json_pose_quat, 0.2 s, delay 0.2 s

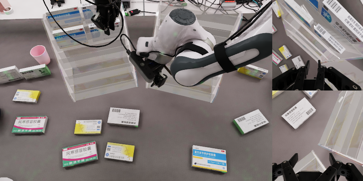R 449 -15 120, 10 28 -96, 76 60 25, 88. L 533 116 313, -1 5 -100, 85 -53 -3, 28. Camera -23 2 799, 52 3 -86, 0 -100 -4
{"right": {"position": [0.449, -0.015, 0.120], "rotation": [0.015, -0.424, -0.894, -0.148], "gripper": 0.088}, "left": {"position": [0.533, 0.116, 0.313], "rotation": [0.023, -0.875, -0.483, -0.005], "gripper": 0.028}}

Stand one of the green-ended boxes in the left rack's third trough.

{"right": {"position": [0.423, -0.096, 0.153], "rotation": [0.094, -0.532, -0.837, -0.085]}, "left": {"position": [0.508, 0.106, 0.300], "rotation": [0.023, -0.945, -0.321, 0.056]}}
